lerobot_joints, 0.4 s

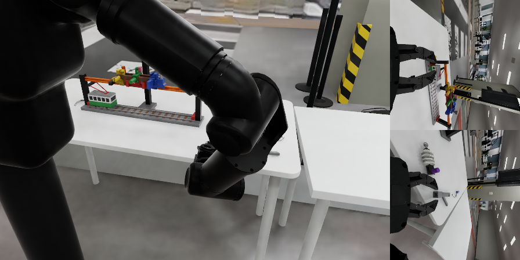R joints 21 -60 44 -91 -59 -44 -49, 354 -500 28, 81 -48 -34, -51 -86 0, 37. L joints -2 84 -59 -124 58 -28 32, 441 274 203, 93 -24 -26, -25 -97 1, 25. Camera -420 -484 559, 84 19 -50, 22 -98 1
{"right_j1.pos": 21.3, "right_j2.pos": -59.9, "right_j3.pos": 44.4, "right_j4.pos": -91.1, "right_j5.pos": -59.2, "right_j6.pos": -43.7, "right_j7.pos": -49.0, "right_grip.pos": 44, "left_j1.pos": -2.0, "left_j2.pos": 83.8, "left_j3.pos": -59.0, "left_j4.pos": -123.7, "left_j5.pos": 58.3, "left_j6.pos": -28.0, "left_j7.pos": 32.5, "left_grip.pos": 29}

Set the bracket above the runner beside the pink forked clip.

{"right_j1.pos": 17.8, "right_j2.pos": -57.9, "right_j3.pos": 43.8, "right_j4.pos": -86.8, "right_j5.pos": -61.8, "right_j6.pos": -41.4, "right_j7.pos": -44.6, "right_grip.pos": 45, "left_j1.pos": -1.9, "left_j2.pos": 83.7, "left_j3.pos": -59.0, "left_j4.pos": -123.6, "left_j5.pos": 58.3, "left_j6.pos": -28.1, "left_j7.pos": 32.5, "left_grip.pos": 30}
